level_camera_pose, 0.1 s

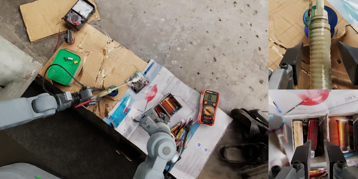R 112 1035 82, 9 90 43, 74 -35 57, 18. L -164 1157 199, 73 62 28, 35 1 -94, 45. Camera 1198, 0 98 19, 100 0 0
R528759271509590543574465557018 L459789300573562528535501406045

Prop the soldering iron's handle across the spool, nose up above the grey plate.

L459790300572563527535500406049
